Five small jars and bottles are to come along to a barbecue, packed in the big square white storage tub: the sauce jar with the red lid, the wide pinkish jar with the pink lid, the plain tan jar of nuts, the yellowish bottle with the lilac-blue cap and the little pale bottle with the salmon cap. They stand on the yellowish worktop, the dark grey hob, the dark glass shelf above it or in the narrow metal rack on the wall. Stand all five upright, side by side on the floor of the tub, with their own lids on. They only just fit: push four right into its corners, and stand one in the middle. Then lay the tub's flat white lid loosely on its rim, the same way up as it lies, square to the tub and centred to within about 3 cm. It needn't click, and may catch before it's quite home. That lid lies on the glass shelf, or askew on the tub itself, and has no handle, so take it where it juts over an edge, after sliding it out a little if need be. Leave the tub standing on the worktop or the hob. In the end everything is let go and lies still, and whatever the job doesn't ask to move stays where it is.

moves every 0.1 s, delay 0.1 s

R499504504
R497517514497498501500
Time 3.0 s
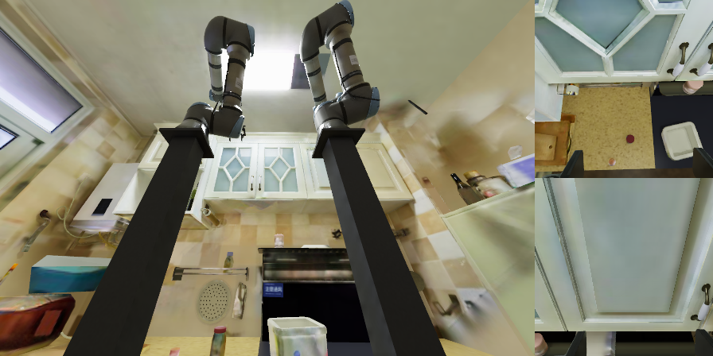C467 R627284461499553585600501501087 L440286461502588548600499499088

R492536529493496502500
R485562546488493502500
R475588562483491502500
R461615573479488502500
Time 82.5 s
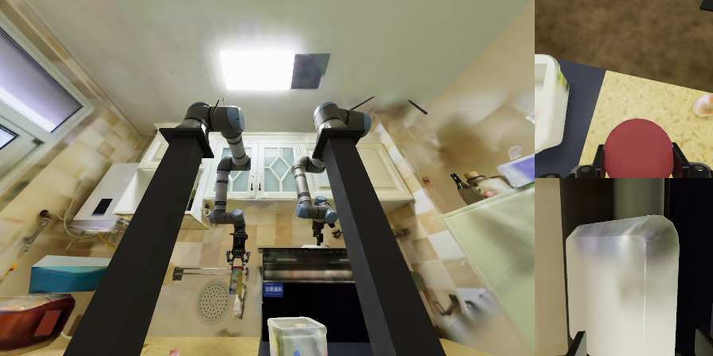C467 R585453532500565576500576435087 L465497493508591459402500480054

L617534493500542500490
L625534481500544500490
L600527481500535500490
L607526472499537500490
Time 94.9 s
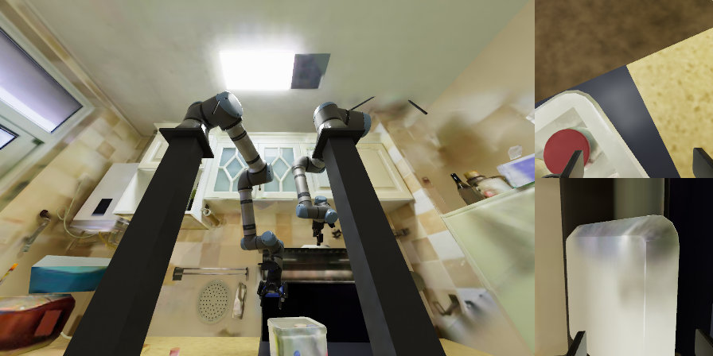C467 R585453532500565576500576435087 L502537479485593468407498537088

L402534503510473498500
L399530495511471499500
L397527486511469499500
L389524477513466500500
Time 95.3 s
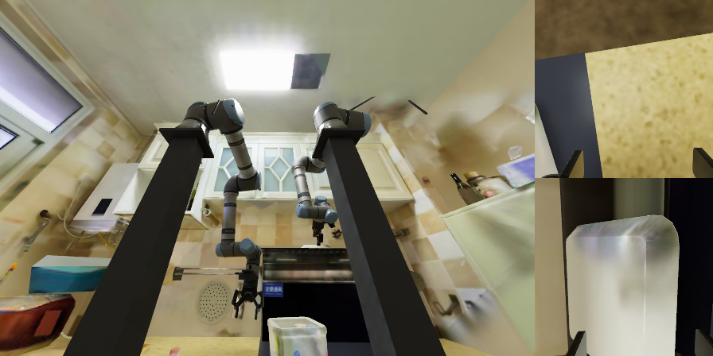C467 R585453532500565576500576435087 L475546480494596474401497512088

L385520468514463500500
L389514461514462501500
L397507455514462502500
L408500452513464502500
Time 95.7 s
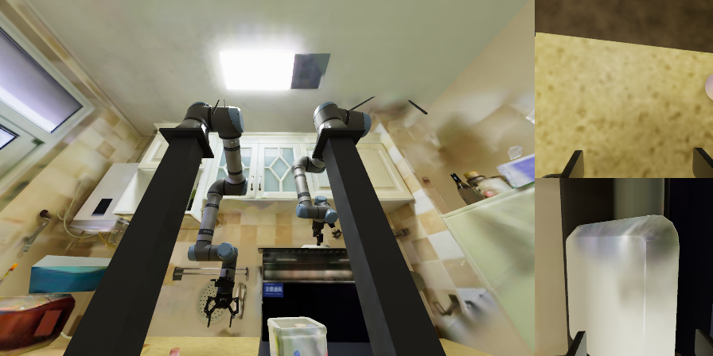C467 R585453532500565576500576435087 L448552474500599484402497483088

L420495452512466503500
L433491454510470503500
L446489459509474502500
L459489466507479502500
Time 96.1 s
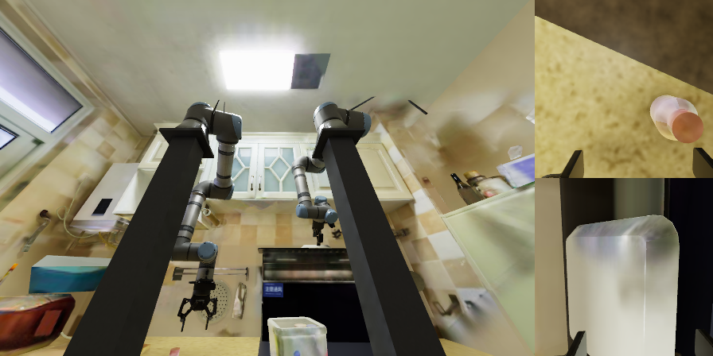C467 R585453532500565576500576435087 L427551462501600494411498455088

L472490475505485501500
L483493485503490501500
L491495491502494501500
L495497496501497500500
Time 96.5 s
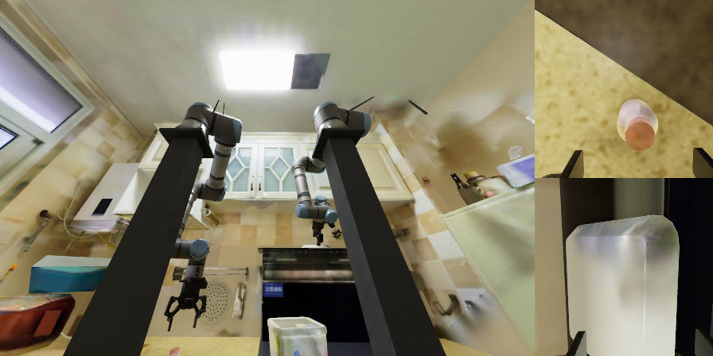C467 R585453532500565576500576435087 L419549456500600499418500443088

L498499498
hold
hold
hold
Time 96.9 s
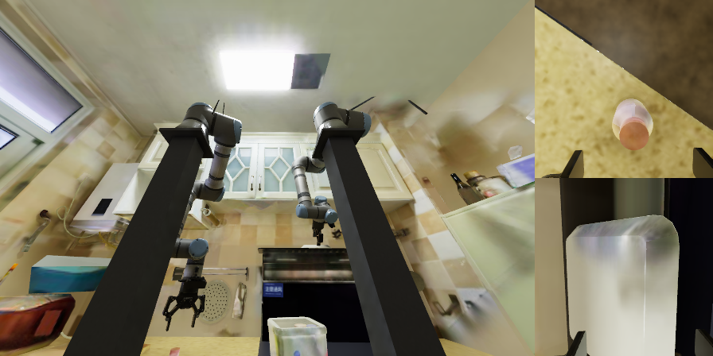C467 R585453532500565576500576435087 L418549455500600500419500441088

hold
L500505501
L500511501
L499516501
L499520501
L499522501
L499523501
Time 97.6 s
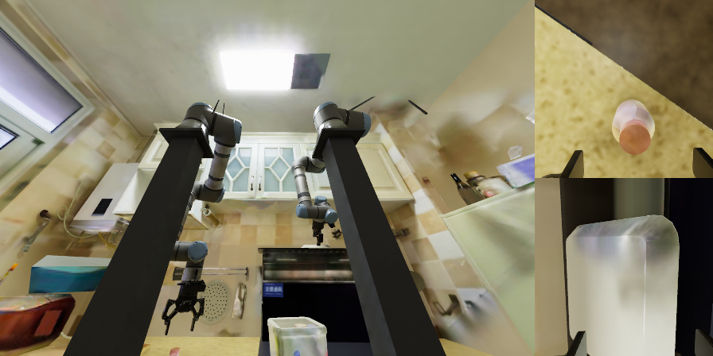C467 R585453532500565576500576435087 L418552455500600500419500441088

L500523501500500500474
L500522500500500500474
L500522500500500500474
L500521500
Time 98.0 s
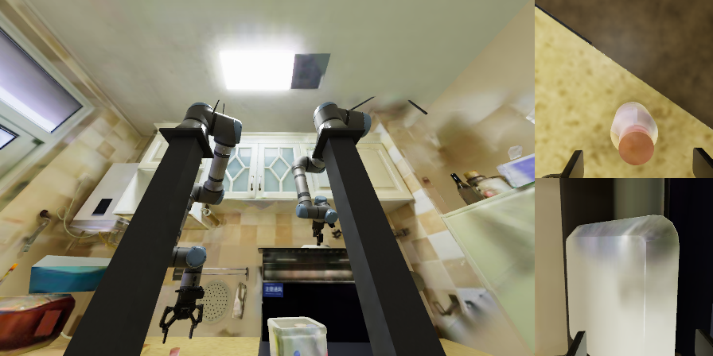C467 R585453532500565576500576435087 L418558455500600500419500441081

L500516500500500500487
L500511500
L500506500500500500460
L500503500500500500460
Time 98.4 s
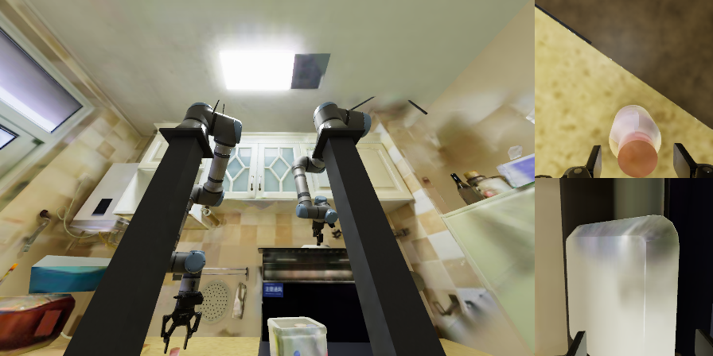C467 R585453532500565576500576435087 L418562455500600500419500441062

L500501500500500500460
hold
L500500500500500500460
L500499500500500500463
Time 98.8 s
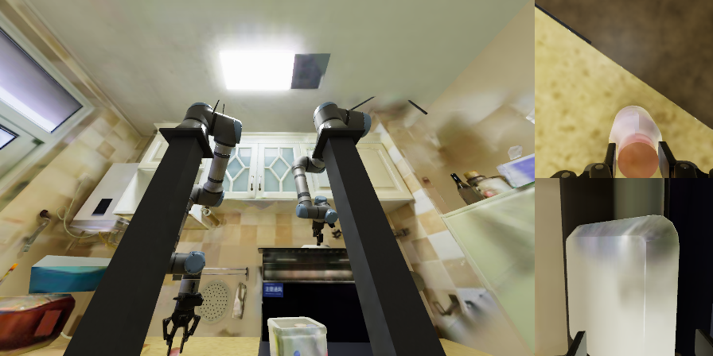C467 R585453532500565576500576435087 L418563455500600500419500441038

L500499500500500500463
L500499500500500500463
hold
hold
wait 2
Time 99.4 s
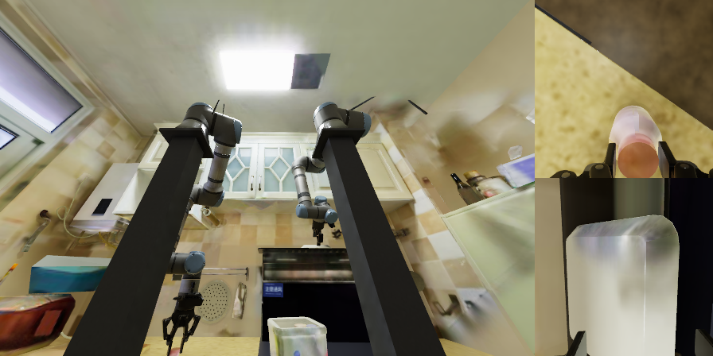C467 R585453532500565576500576435087 L418562455500600500419500441038

L499491501
L499482502
L500477503
L501474503
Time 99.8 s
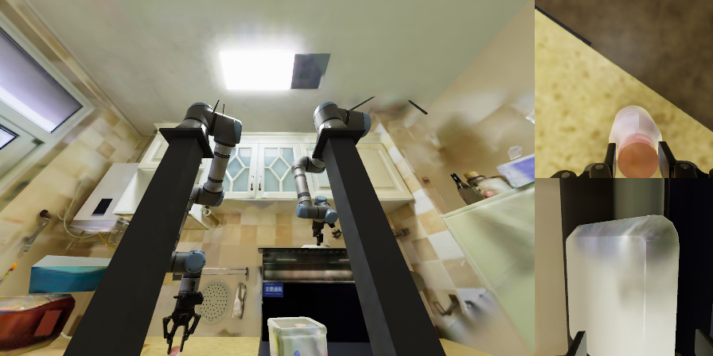C467 R585453532500565576500576435087 L418561455500600500419500441038

L504475503
L507477503
L523465507
L537452511
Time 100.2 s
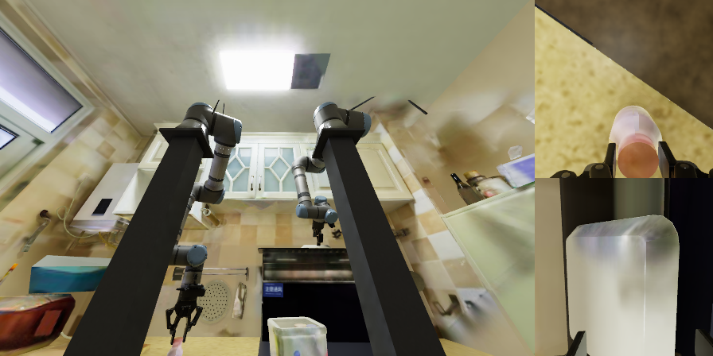C467 R585453532500565576500576435087 L419555455500600500419500441038

L550440514
L559431516
L547445513
L549443513
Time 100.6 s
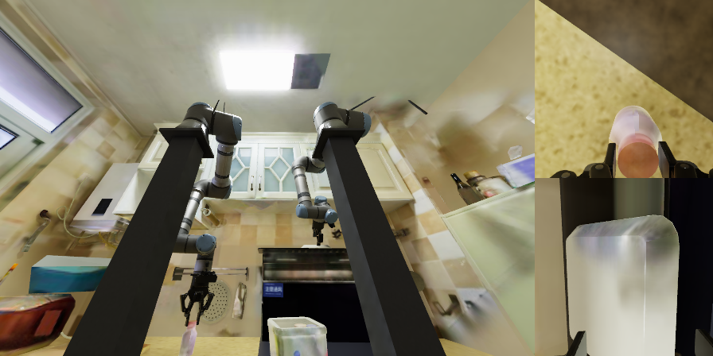C467 R585453532500565576500576435087 L430542458500600500419500441038

L551441513
L557435515
L546448511
L549445512
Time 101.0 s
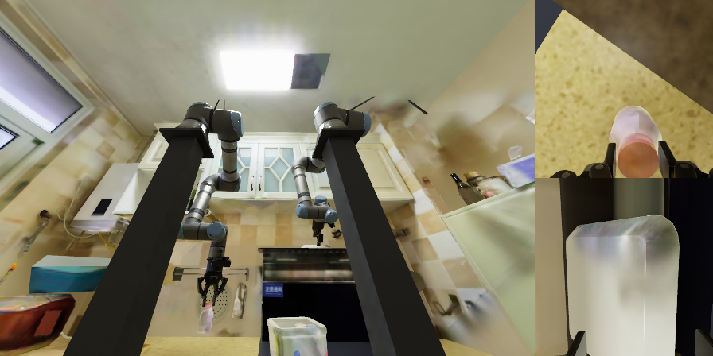C467 R585453532500565576500576435087 L442528462500600500419500441038

L551442512
L557436514
L562430516
L548445512
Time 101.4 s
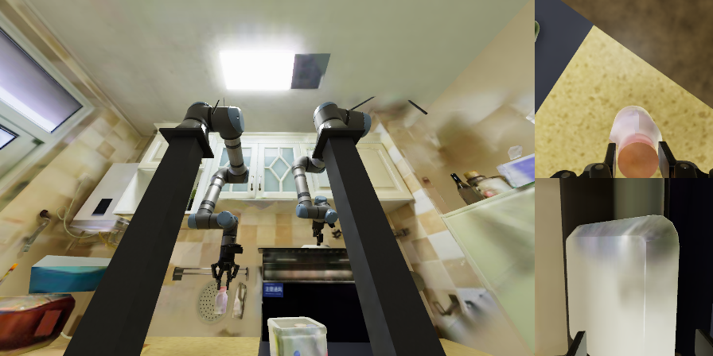C467 R585453532500565576500576435087 L454514465500600500419500441038

L550443512
L535459508
L525472506
L515483503
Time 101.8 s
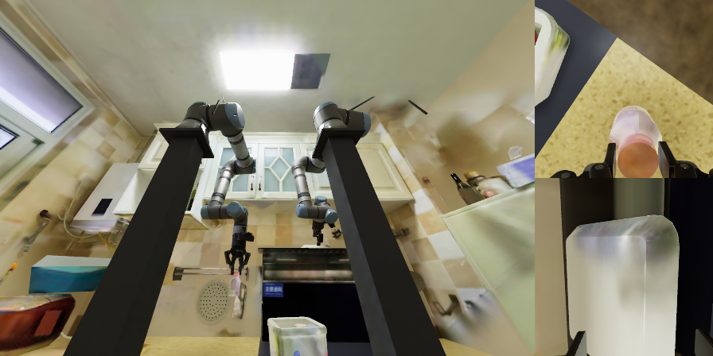C467 R585453532500565576500576435087 L465501468500600500419500441038

L507492502
L504496501
L502498501
hold
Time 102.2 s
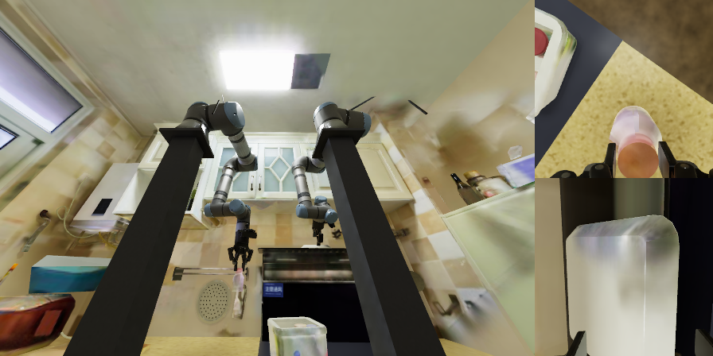C467 R585453532500565576500576435087 L468498468500600500419500441038

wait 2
L504503503
L515510510500503501490
L532521521500507500490
L554533530500512500490
L576542536499517500490
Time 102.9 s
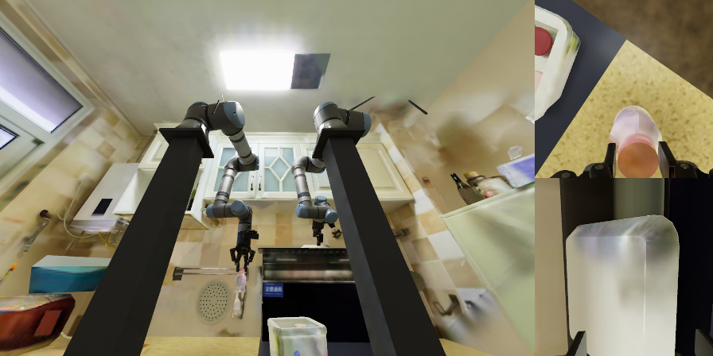C467 R585453532500565576500576435087 L472499471500600500418500443038

L597546540500520500490
L614547538500523500490
L592535527500518500490
L599532521500518500490
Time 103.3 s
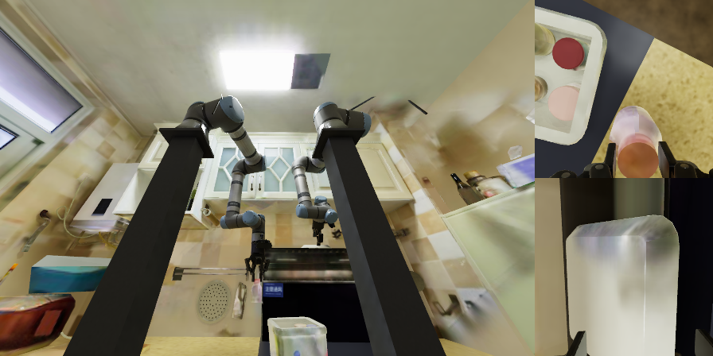C467 R585453532500565576500576435087 L493509481500600500410500457038

L600527514499518500490
L603524509499518500490
L596520503499517500490
L577515499500513500490
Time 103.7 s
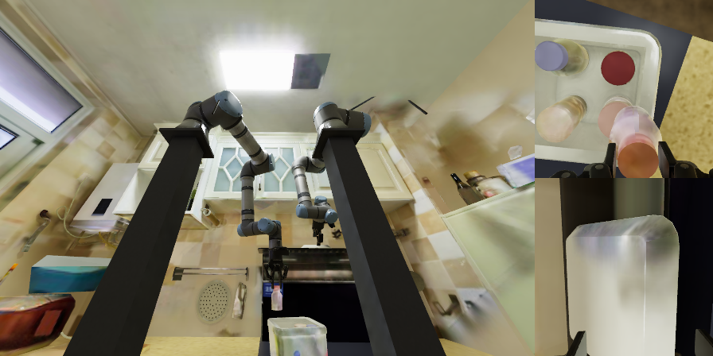C467 R585453532500565576500576435087 L517516486500600500404500471038

L552510497500509500490
L530506497500505500490
L515504497
L506503498
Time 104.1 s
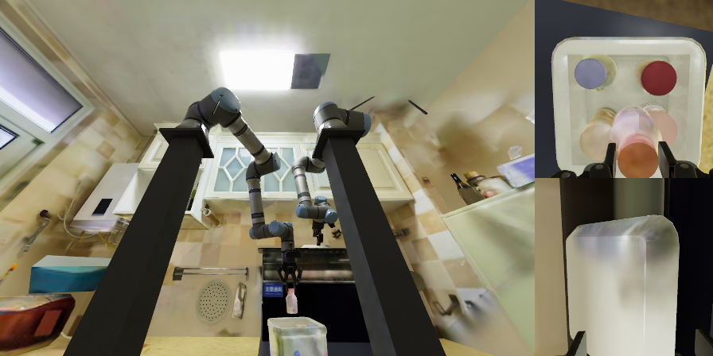C467 R585453532500565576500576435087 L532518486500600500402500479038

L502503498
L500503498
L499503498
L499502498
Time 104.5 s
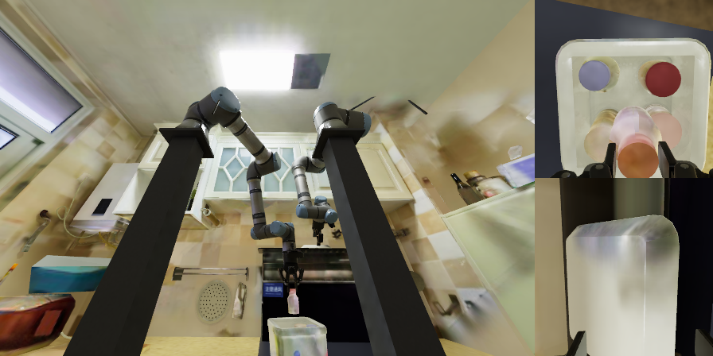C467 R585453532500565576500576435087 L533519486500600500402500480038

L499501499
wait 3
L500506500
L500512501
L500518501
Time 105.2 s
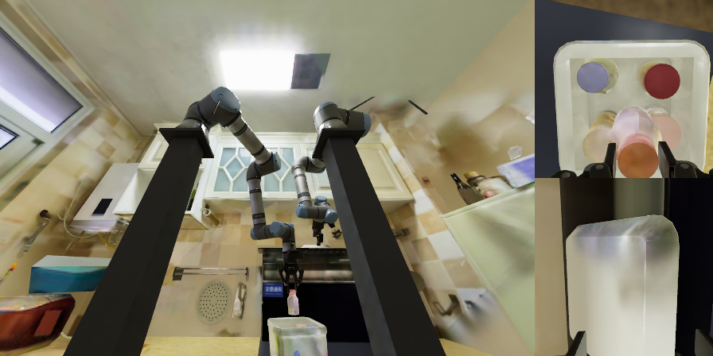C467 R585453532500565576500576435087 L533519485500600500402500480038

L501521501
L500517501
L500518501
L500519501
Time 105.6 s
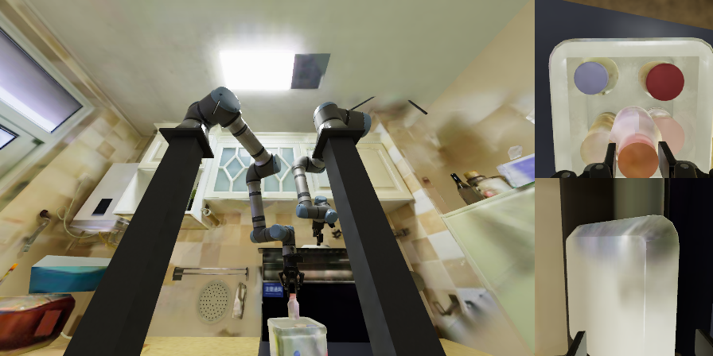C467 R585453532500565576500576435087 L533524485500600500402500480038

L500521501
L500523501
L500518501
L500519501
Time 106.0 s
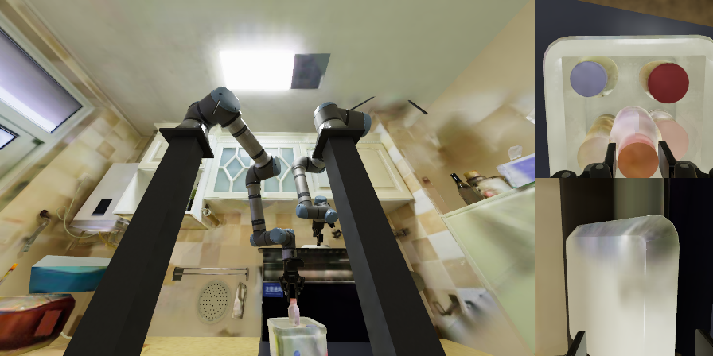C467 R585453532500565576500576435087 L533529485500600500402500480038

L500520501
L500521501
L500523501
L500518500
